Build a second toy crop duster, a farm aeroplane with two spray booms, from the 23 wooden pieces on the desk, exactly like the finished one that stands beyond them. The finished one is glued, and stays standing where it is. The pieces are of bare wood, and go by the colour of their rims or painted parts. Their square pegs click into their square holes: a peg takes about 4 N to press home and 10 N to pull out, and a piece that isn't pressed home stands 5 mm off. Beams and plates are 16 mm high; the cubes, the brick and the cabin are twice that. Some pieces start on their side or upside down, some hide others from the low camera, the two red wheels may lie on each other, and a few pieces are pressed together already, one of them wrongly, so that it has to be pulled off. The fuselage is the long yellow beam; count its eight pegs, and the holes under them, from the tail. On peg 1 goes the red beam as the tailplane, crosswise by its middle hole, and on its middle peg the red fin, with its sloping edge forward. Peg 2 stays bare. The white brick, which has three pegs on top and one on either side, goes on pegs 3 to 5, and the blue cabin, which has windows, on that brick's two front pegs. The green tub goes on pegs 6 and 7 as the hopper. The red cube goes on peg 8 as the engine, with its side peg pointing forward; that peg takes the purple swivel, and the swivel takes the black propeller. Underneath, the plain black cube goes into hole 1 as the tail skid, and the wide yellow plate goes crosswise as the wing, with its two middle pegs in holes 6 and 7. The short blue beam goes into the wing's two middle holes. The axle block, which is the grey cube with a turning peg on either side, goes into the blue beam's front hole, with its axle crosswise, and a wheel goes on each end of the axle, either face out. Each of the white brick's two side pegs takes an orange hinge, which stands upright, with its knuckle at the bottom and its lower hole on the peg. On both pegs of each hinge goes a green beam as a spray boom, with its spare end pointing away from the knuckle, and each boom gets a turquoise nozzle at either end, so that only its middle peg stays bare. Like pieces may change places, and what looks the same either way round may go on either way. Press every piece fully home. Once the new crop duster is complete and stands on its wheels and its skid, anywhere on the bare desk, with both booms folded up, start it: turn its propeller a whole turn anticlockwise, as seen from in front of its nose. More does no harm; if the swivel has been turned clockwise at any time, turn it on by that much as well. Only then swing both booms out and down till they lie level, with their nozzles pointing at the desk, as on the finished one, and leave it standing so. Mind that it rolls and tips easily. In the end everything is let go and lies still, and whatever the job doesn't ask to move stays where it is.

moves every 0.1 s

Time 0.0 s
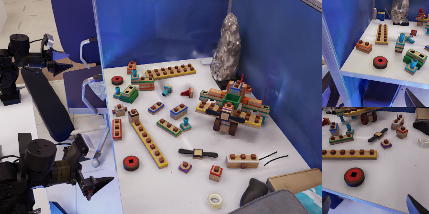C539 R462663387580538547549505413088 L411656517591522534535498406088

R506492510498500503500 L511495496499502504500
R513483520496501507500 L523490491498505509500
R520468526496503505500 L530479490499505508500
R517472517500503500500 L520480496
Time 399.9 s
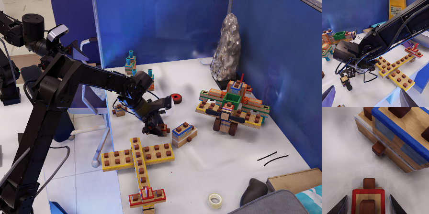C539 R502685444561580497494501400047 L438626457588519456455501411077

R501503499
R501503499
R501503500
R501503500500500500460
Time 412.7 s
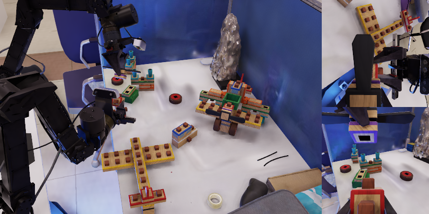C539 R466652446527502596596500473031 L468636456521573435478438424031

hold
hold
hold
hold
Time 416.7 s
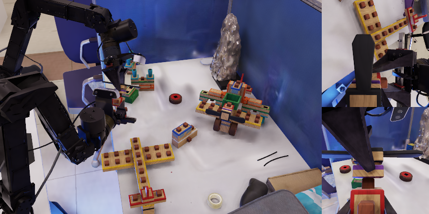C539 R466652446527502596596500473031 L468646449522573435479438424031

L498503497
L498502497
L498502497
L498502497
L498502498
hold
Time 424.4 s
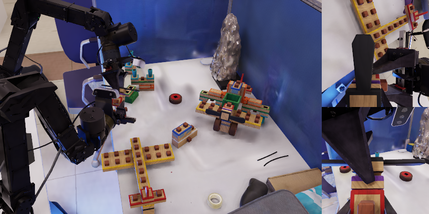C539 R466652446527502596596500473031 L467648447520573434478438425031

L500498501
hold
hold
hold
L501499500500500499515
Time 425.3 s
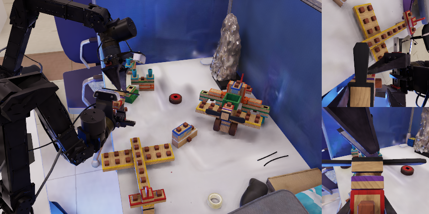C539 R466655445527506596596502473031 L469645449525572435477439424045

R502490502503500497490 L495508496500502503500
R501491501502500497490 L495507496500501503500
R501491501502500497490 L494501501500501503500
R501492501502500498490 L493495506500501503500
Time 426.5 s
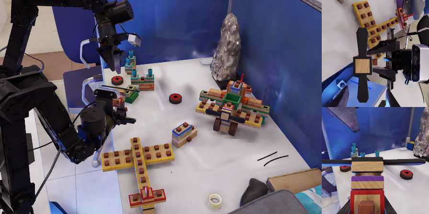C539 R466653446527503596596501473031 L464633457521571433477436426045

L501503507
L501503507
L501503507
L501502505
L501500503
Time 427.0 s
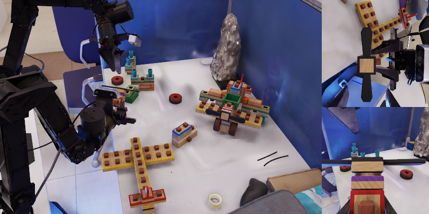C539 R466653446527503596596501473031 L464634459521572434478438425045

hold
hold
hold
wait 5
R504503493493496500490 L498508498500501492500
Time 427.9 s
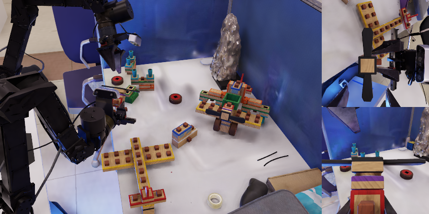C539 R466653446527504596596500473031 L464634459522572434478438425045

R508505487485493500490 L496517495501502484500
R510507484481490500490 L499519493501502477500
R507512483479489501490 L503517491501502475500
R506514482478489501490 L503517492501502475500
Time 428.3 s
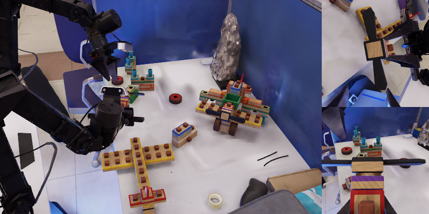C539 R471653440517525595599496484031 L460642457536566435463446424045

R506513482478489501490 L503517492501503475500
R506512482478489501490 L502516492501503475500
R505512481478488502490 L502515492501502474500
R504511481479488502490 L501515492500502474500
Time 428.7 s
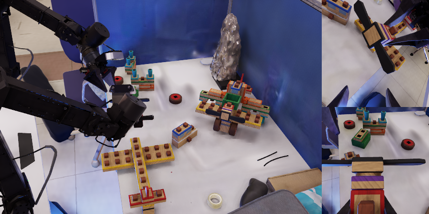C539 R475655434508546588600493495031 L459650455549557434449458425045

R503512480479488502490 L501515492500502474500
R503511480479488502490 L501514493501502475500
R505511479479489502490 L501513492501502474500
R500509485486492502490 L502505495500502482500
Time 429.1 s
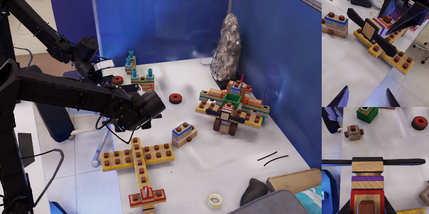C539 R478658427495568573599495511031 L457658452562540433436477427045

R499507486487493502490 L501507495500501485500
R502505488487493502490 L500507495500501485500
R503505488487493502490 L498512495501502485500
R499505491492496502490 L500505497500501489500
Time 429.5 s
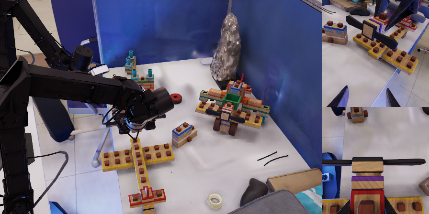C539 R480660423490578561598498519031 L457661451567530432432487428045

R497503495496498502490 L500503497500501491500
R497501498 L499504496500501492500
R498501499 L498507496500501492500
R498501499 L498507496500501491500
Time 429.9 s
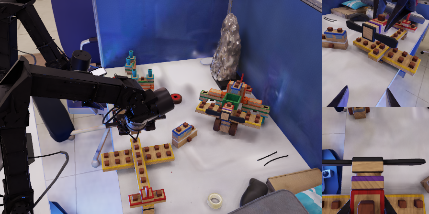C539 R480660422489579560598499520031 L457663450569524431430494428045

R498501499 L498506497500501491500
L498505497500501492500
L498502497500501494500
L498500497500501497500
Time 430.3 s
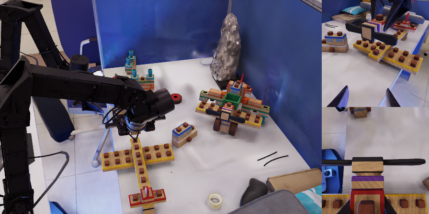C539 R479660422488580559598500520031 L456665450570519431430499429045

L498500498
L498501499
L499501499
L498501499
L499501499
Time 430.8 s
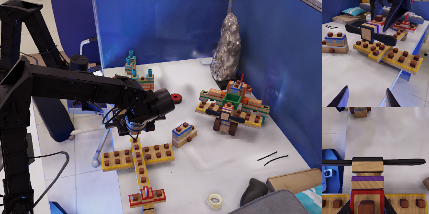C539 R479660422488580559598500520031 L456665450570518431430500429045

hold
hold
hold
hold
R499508503
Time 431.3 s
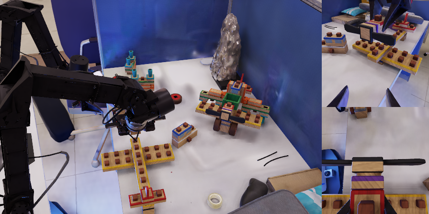C539 R479660422488579560598500520031 L456665449570518430429500429045

R499514505
R499516506
R500514506
R500512505
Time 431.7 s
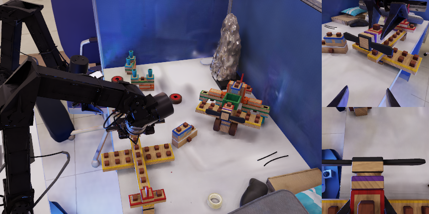C539 R479665424487579560598500520031 L456665449570518430429500429045

R500511503
R500509503
R501509503
R500507502
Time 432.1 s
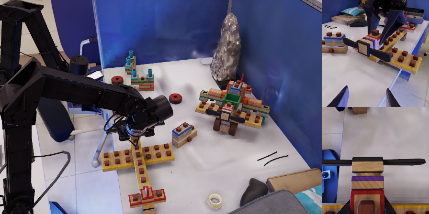C539 R479668425487579560598500520031 L456665449570518430429500429045

R500507501
R501508500
R501506500
R501504500
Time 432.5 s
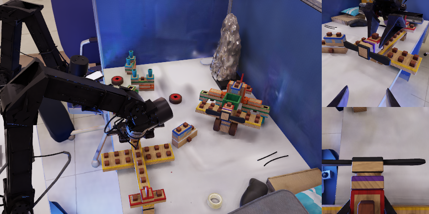C539 R479670425487579560598500520031 L456665449570518430429500429045

hold
hold
hold
hold
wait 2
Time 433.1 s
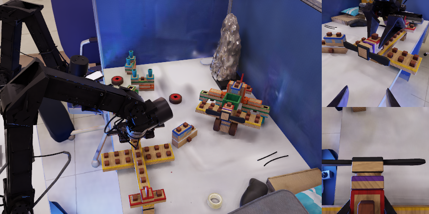C539 R479670425488579560598500520031 L456665449570518430429500429045

hold
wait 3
R499500500
R499500500499500499490
hold
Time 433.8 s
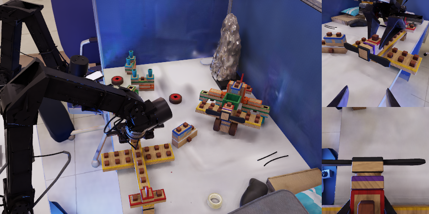C539 R479671425488580559598500520031 L456665449570518430429500429045

R500500500
R500500500
R500501500
hold
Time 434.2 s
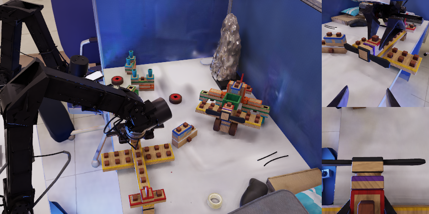C539 R479671425488580559598500520031 L456665449570518430429500429045

R500501500
R500501500
R500502500
R500503500
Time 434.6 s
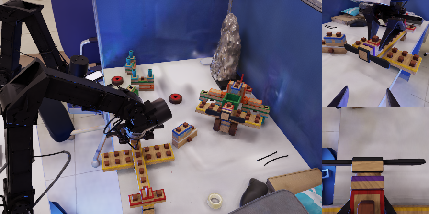C539 R479672425489580559598499520031 L456665449570518430429500429045

R500504500
R500503500
R500502500
hold
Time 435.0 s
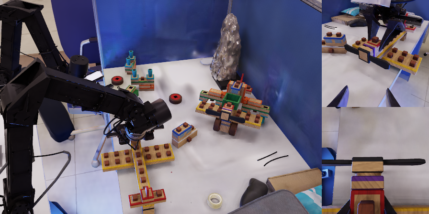C539 R479672425489580559598499520031 L456665449570518430429500429045

hold
R499505499
R499508499499500501490
R498509498
R497509497497500502490
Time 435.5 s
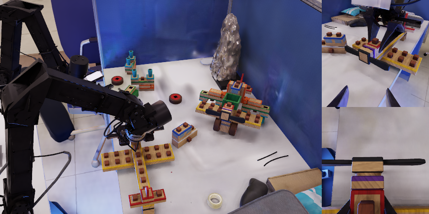C539 R479674425489580559598499520031 L456665449570518430429500429045

R497509496497500502490
R497508495496500502490
R497508495496500502490
R496509495496500502490
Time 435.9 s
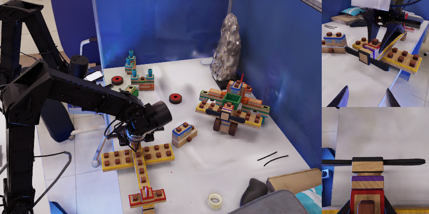C539 R479674425488580559598500520031 L456665449570518430429500429045

R496509495496500501490
R497508495496500501490
R498505497498500501490
R499502498499500500490
R499501499
R500500500500500499490
R499500500
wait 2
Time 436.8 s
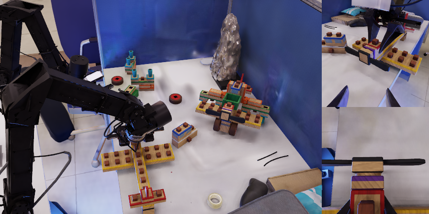C539 R479674425489580559598499520031 L456665449570518430429500429045

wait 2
R500500500500500500516
R500500500500500500516
R500500500500500500513
hold
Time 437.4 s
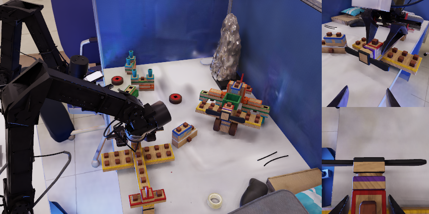C539 R478674425489580559598499520045 L456665449570518430429500429045

hold
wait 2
R501492495
R502485491
R503471482
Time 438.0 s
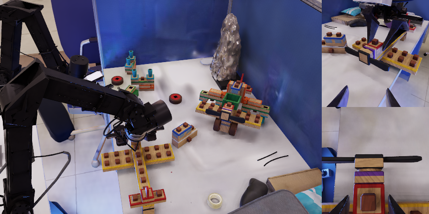C539 R479671423489580559598499519045 L456665449570518430429500429045

R504462477
R500473484
R496488494
R495498500500498502500
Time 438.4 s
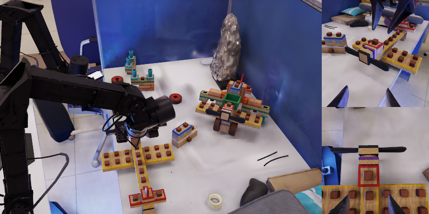C539 R480663417490580558598499519045 L456665449570518430429500429045

R497498501
R498498502
R498499501
R499499501
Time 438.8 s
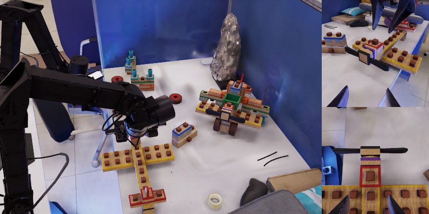C539 R480662417489580559598499520045 L456665449570518430429500429045

hold
hold
hold
hold
L500495514502497503512
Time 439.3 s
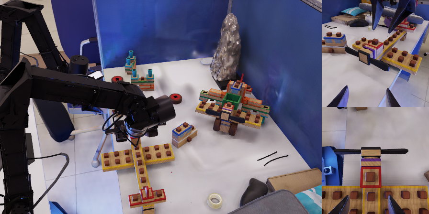C539 R480662418488580559598500520045 L456665450570519431429500429047

L501491529504494506512
L501489538506493508507
L500496527505495507500
L498500525505495508508
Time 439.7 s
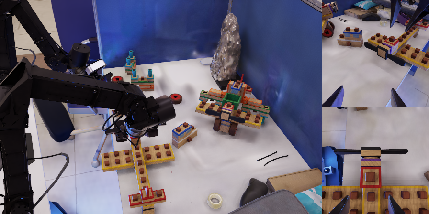C539 R480662418488580559598500520045 L457661461573527438435499424058

L498501532505494509508
L500499540506492509500
L500501528505495507500
L498504527505495508507
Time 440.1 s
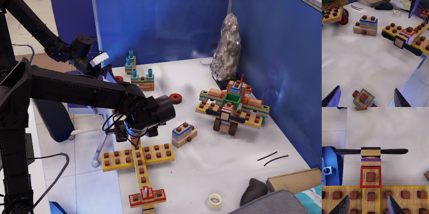C539 R480662418488580559598500520045 L457661473575538446442497419065

L499505533506494509507
L500504541507492509500
L499504529505494507500
L498510526505495507508
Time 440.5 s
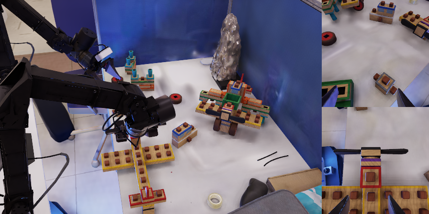C539 R480662418488580559598500520045 L458662485575548454449498414071

L499515530505494507508
L500517535506493508505
L499514526505495507500
L498515517503497505508
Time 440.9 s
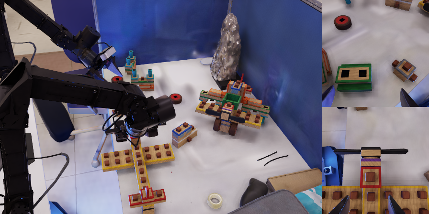C539 R480662418488580559598500520045 L458666495574555462456499410077

L498518513502498503508
L499519512502498503505
L500515510503498502500
L500511508502498501500
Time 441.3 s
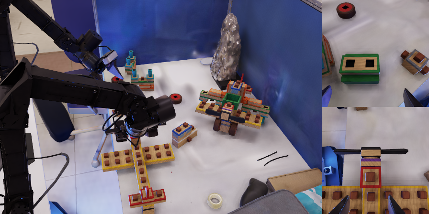C539 R480662418488580559598500520045 L458673499573559465458499409085

L500509508
L499509507502499501500
L499508506
L499508505502499502500
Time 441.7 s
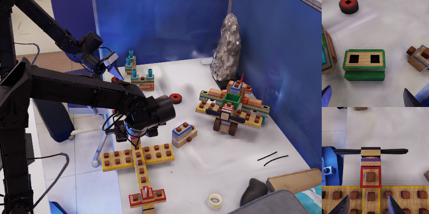C539 R480662418488580559598500520045 L458675500573560467459500409085

L499508506
L499506504
L499503503
L500501502
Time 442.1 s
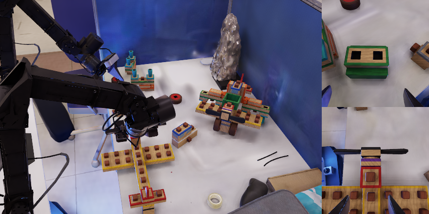C539 R480662418488580559598500520045 L458677501572561468459500409085

L499501502
L499501502
L499501502
hold
hold
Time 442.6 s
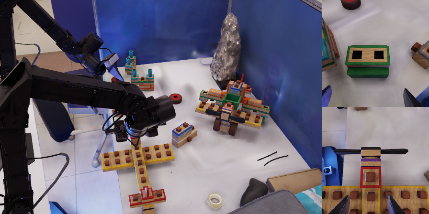C539 R480662418488580559598500520045 L458677502573561468460500409085

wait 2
L507508497
L513514494
L515513494
L515508496
